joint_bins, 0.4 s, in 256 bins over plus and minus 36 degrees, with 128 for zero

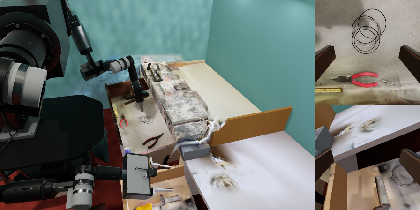R joints 68 -79 -75 -114 33 28 1, 406 -478 -10, 93 -1 -37, -14 -94 -32, 74. L joints -105 -99 155 -98 -1 109 -66, 407 131 -94, 16 0 -99, 0 -100 0, 74. Camera 245 -995 669, 19 81 -56, 97 -23 0

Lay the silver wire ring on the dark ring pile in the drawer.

done
